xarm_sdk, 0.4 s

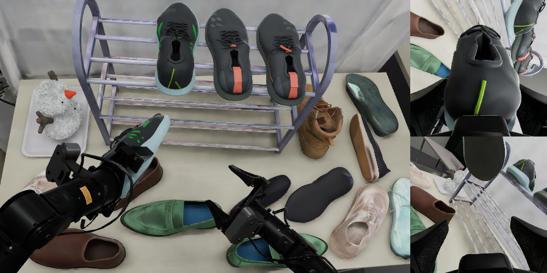R 239 -116 266, 74 65 -15, 58 -51 64, 100. L 226 78 424, 54 -52 -66, 45 -48 75, 95. Camera -3 6 1046, 43 -10 -90, -5 -99 9
right.set_servo_cartesian([238.9, -116.1, 266.5, 103.6, -49.0, 121.1])
right.set_gripper_position(850)
left.set_servo_cartesian([225.7, 77.8, 423.6, 131.4, -1.4, 44.8])
left.set_gripper_position(806)

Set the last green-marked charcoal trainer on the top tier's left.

right.set_servo_cartesian([239.1, -116.7, 265.9, 103.7, -49.0, 120.9])
left.set_servo_cartesian([235.0, 101.4, 457.0, 125.9, -8.3, 46.7])
left.set_gripper_position(454)
